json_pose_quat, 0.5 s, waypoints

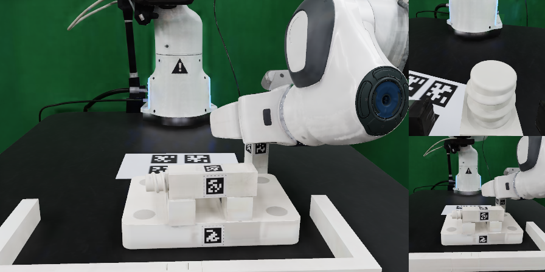R 355 107 91, -93 -22 -31, -23 97 1, 66. Camera 1014 -67 261, -95 12 -28, 12 99 1
{"arm": {"position": [0.355, 0.107, 0.091], "rotation": [0.583, 0.095, -0.804, 0.065], "gripper": 0.066}}

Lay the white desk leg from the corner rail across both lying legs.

{"arm": {"position": [0.355, 0.108, 0.091], "rotation": [0.585, 0.091, -0.803, 0.066], "gripper": 0.009}}
